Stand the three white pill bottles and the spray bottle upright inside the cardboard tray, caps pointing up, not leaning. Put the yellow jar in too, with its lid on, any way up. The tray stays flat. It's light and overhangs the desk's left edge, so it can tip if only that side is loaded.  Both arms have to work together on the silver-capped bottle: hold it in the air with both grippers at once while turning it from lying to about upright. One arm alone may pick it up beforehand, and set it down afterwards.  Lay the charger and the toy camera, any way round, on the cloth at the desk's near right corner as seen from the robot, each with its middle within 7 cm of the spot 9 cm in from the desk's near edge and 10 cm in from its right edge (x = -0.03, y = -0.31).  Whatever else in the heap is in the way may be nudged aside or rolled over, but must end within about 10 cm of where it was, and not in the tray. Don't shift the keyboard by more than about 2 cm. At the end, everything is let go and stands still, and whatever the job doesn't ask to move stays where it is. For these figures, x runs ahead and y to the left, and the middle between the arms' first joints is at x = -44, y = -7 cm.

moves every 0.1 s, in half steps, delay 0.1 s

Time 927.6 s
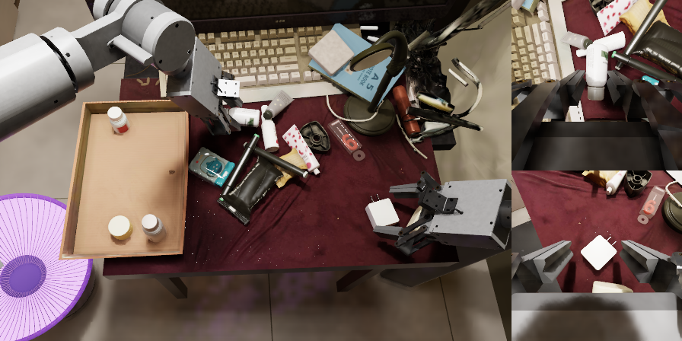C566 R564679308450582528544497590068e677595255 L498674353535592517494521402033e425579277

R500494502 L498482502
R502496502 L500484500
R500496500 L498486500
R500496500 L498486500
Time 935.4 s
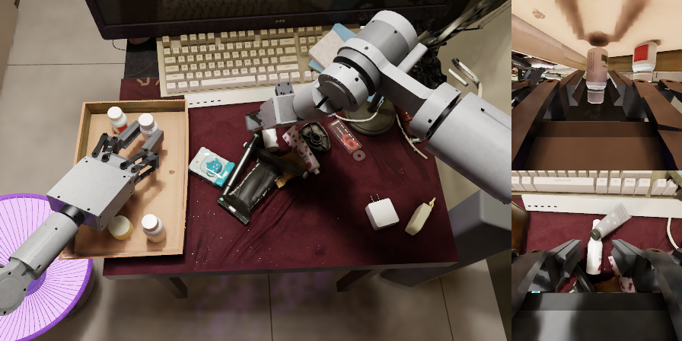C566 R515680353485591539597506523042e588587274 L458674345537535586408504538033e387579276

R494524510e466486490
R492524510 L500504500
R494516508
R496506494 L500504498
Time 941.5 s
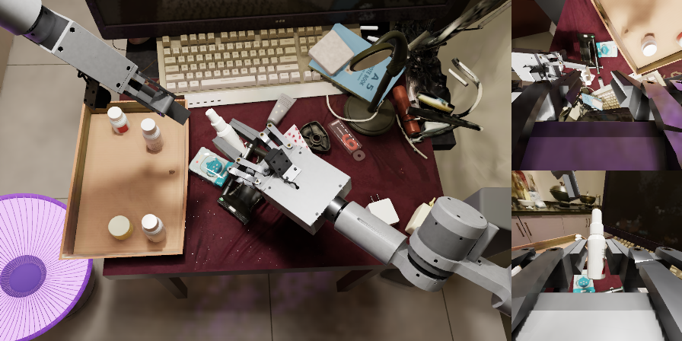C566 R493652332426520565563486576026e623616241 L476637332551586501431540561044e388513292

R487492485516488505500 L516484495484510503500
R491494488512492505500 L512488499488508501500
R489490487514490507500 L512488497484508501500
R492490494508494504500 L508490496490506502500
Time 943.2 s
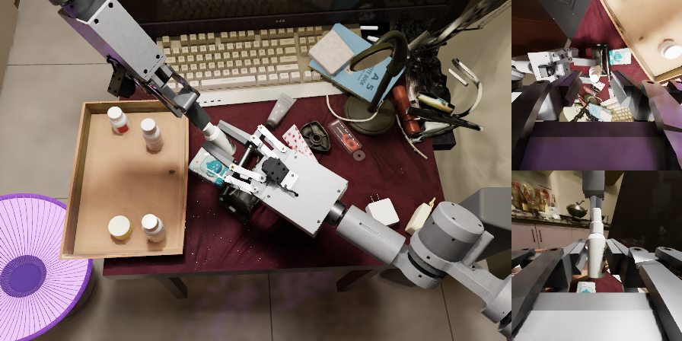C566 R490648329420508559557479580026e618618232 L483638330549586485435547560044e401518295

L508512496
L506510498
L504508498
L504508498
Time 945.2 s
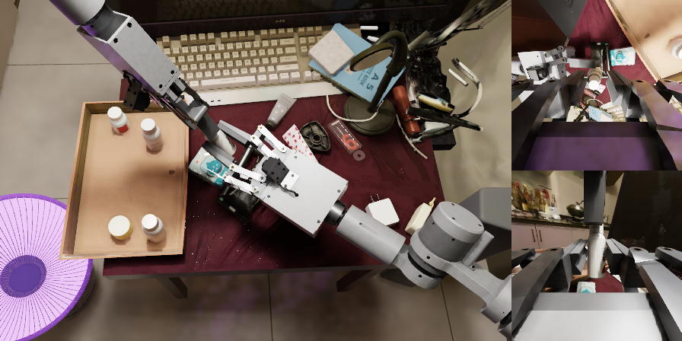C566 R490648329420508559557479580026e618618232 L487644329549586485435547560028e404522296

L500500500500500500491
L500500500500500500491
L500500500500500500491
L500500500500500500492
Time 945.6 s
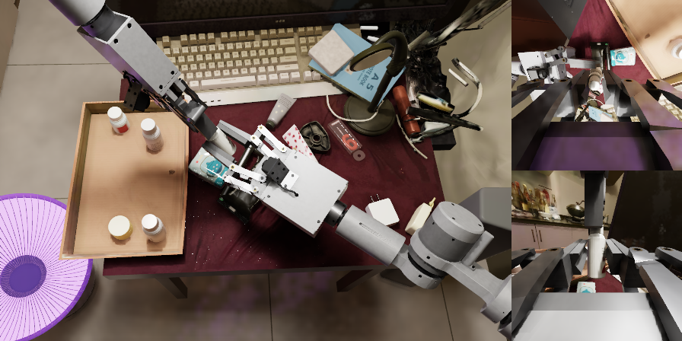C566 R490648329420508559557479580026e618618232 L487644329549586485435547560015e404522296

L500502500500500500494
L500500500500500500495
L500500500500500500495
L500500500500500500495
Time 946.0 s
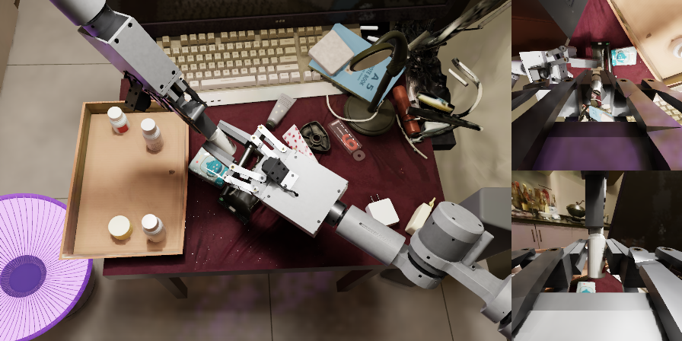C566 R490649329420508559557479580026e618618232 L487643329549586485435547560010e404522296

L500500500500500500506
hold
hold
R500494500 L500496500
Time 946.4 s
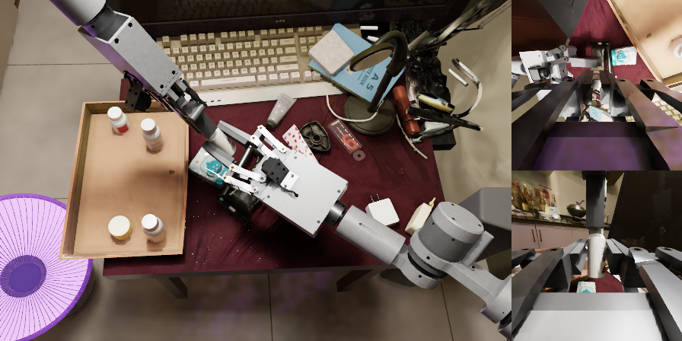C566 R490649328420508559557479580026e618618233 L487643329549586485435547560009e404522296

R500490500 L500490500
R500492500 L500492500
hold
hold
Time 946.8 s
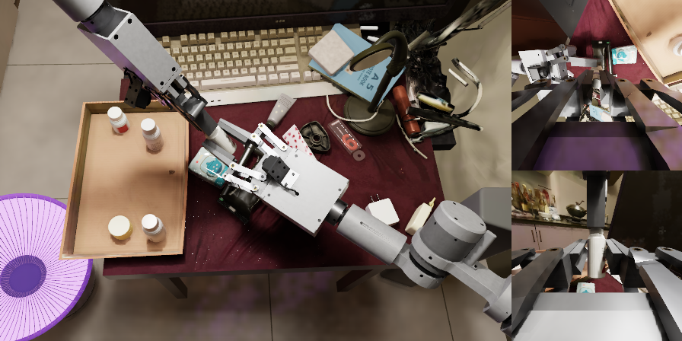C566 R490647329420509559557479580026e619618233 L488642329550586486436547560008e404521295

hold
R500500500500500500514
R500500500500500500514
R500500500500500500512
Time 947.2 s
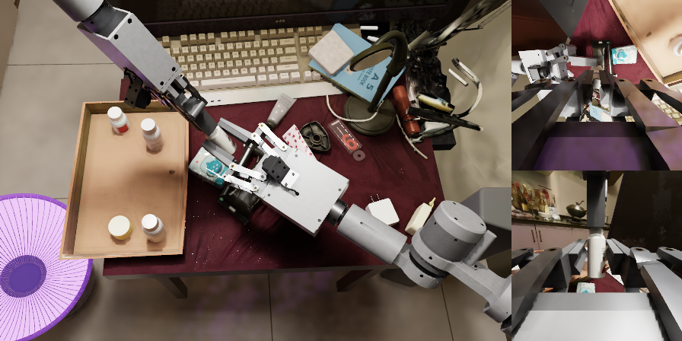C566 R490647329420508559557479580037e619618233 L488642329549586486436547560008e404521295

hold
hold
L500500500500500500506
hold
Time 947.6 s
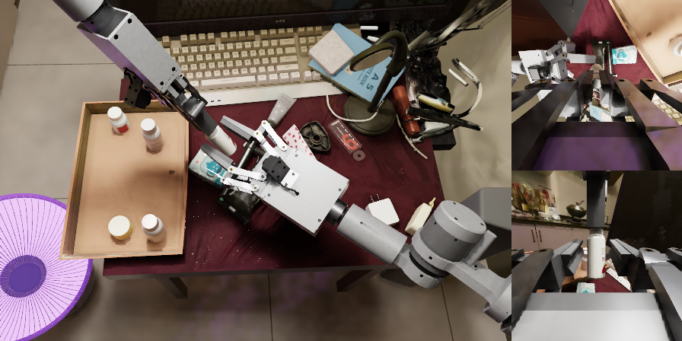C566 R490647329420508559557479580039e619618233 L488642329549586486436547560008e404521295

R508500494
R515500489
R517500489
R516500491
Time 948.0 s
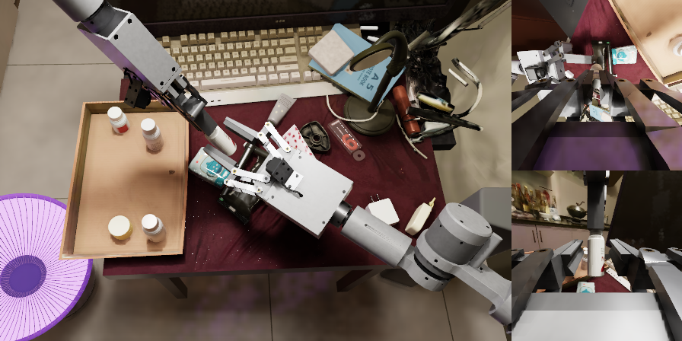C566 R492646327420508559557479580039e622618232 L488642329549586486436547560008e404521295

R514500491
R512500491
R510500492
R510500492
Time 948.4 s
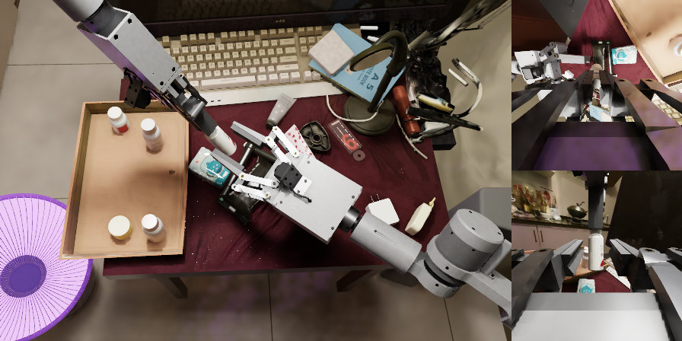C566 R495646325420508559557479580039e625619231 L488642329549586486436547560008e404521295

R508500494
R506500494
R506500494
R506500496
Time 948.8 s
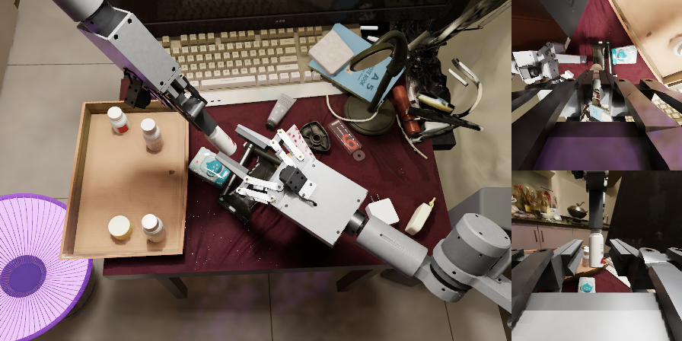C566 R496646324420508559557479580039e628619231 L488642329549586486436547560008e404521295

R506488498
R506478496
R506480496
R502492498
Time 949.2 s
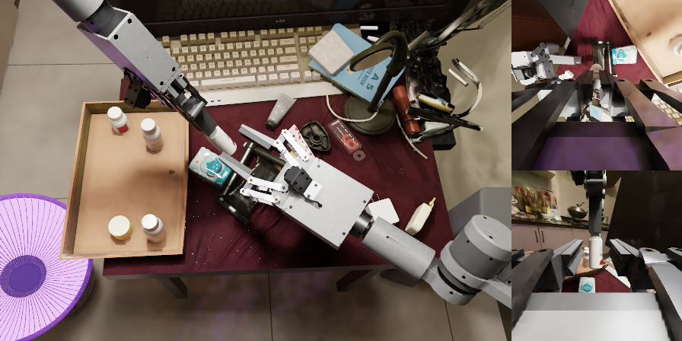C566 R498644323420508559557479580039e630619231 L488642329549586486436547560008e404521295

hold
hold
hold
L485520487504504510500e510492500
L440562463511516533500e540470500
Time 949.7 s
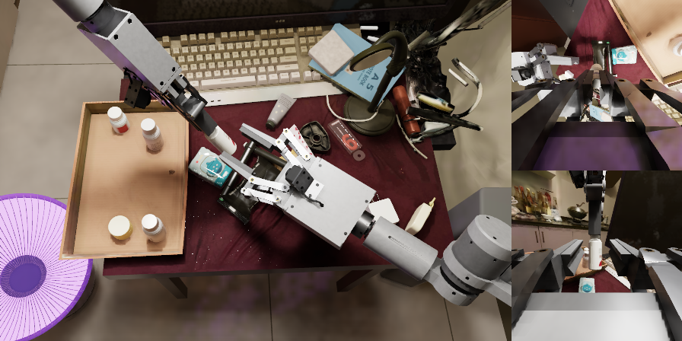C566 R498643323420508559557479580039e631618232 L487643329548586486435546560008e405520295

L384590455522528553500e570446497
L348576463527532561500e580434492
L350540487528530551500e573438487
L400512501519522531500e549458488
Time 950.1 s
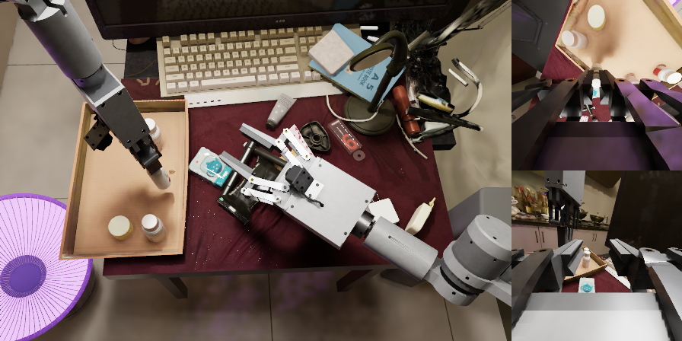C566 R498643323420508559557479580039e631618232 L457659320506600497439507579008e418510294

L460500504507510512500e522482495
L492500502
hold
hold
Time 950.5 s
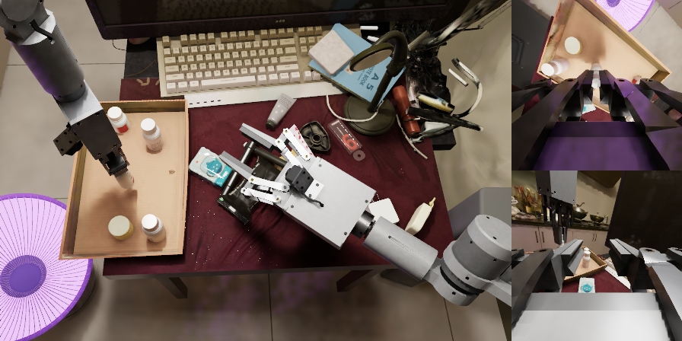C566 R498643323420508559557479580039e631618232 L451660321500600499442500582008e422507294

hold
L502512500
L502524500
L500528498
L498530498
L500524500
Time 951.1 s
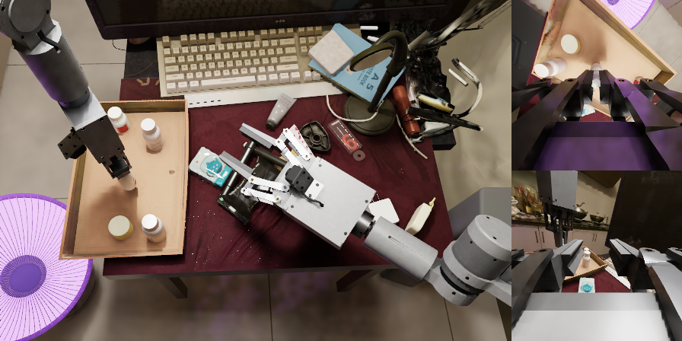C566 R498643323420508559557479580039e631618232 L450665321500600500442500582008e423510294

L500516498
L500510498
L500510500
L500510500
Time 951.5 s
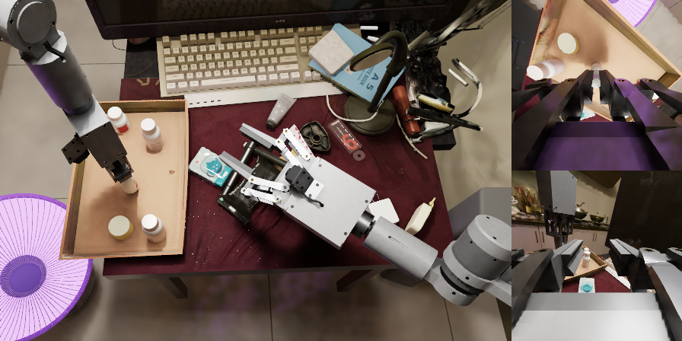C566 R498643323420508559557479580039e631618232 L450668321500600500442500582008e423513294

L500506500500500500522
L500502500500500500522
L500500500500500500516
hold
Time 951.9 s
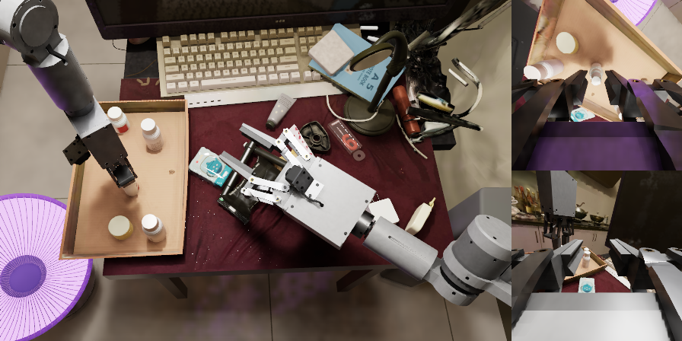C566 R498643323420508559557479580039e631618232 L450668321500600500442500582027e423514295

hold
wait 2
L500488500
L500476498
L500470502
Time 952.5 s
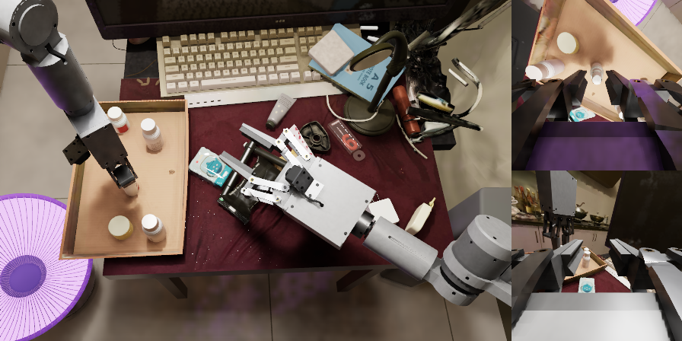C566 R498643323420508559557479580039e631618232 L451666321500600500442500582028e423512294

L500478502
L500480502500500500508
L500474500500500500508
L500470500500500500506
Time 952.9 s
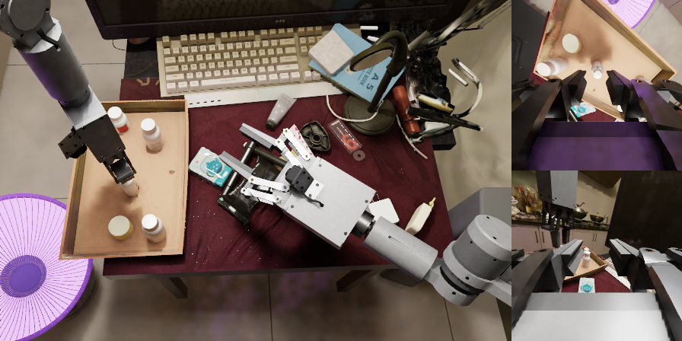C566 R498643323420508559557479580039e631618232 L451662321500600500442501582032e423508294

L500472502
L500478502
L500476500500500500508
L500472500500500500508
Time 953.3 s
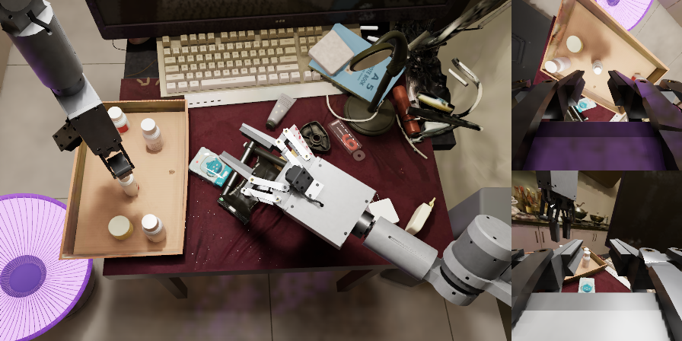C566 R498643323420508559557479580039e631618232 L452656321501600499443501582037e422503293

L500472502500498500506
L500470502
L500476500
L500488502
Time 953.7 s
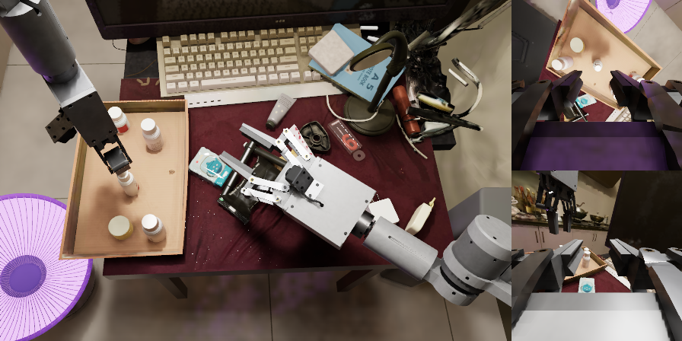C566 R498643323420508559557479580039e631618232 L452651321501600499442501582042e421499292

hold
hold
hold
hold
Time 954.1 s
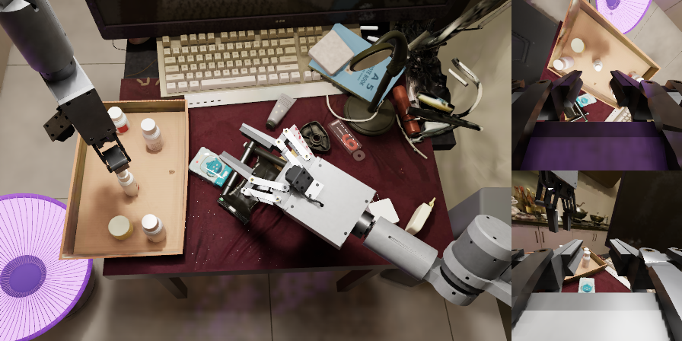C566 R498643323420508559557479580039e631618232 L452650321501600499442501581042e421498291

hold
hold
hold
hold
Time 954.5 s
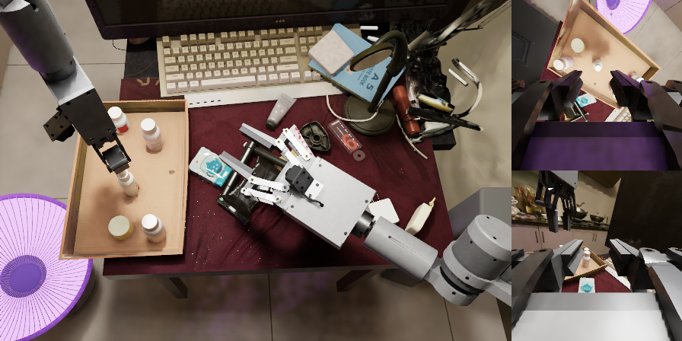C566 R498643323420508559557479580039e631618232 L452650321501600499442501581042e421498291

hold
hold
hold
hold
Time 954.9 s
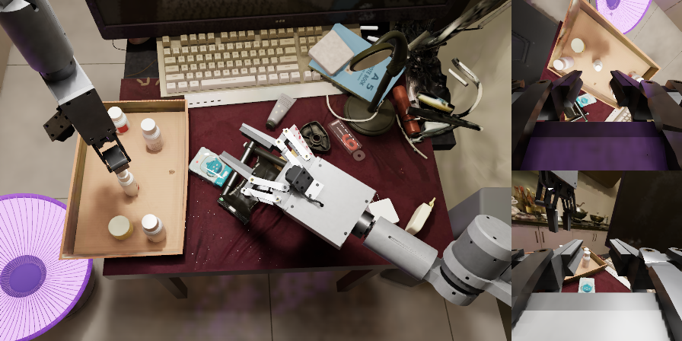C566 R498643323420508559557479580039e631618232 L452650321501600499442501581042e421498291

hold
hold
hold
hold
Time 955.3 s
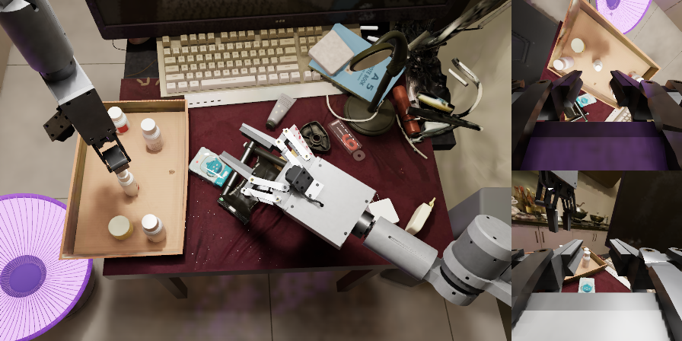C566 R498643323420508559557479580039e631618232 L452650321501600499442501581042e421498291

done
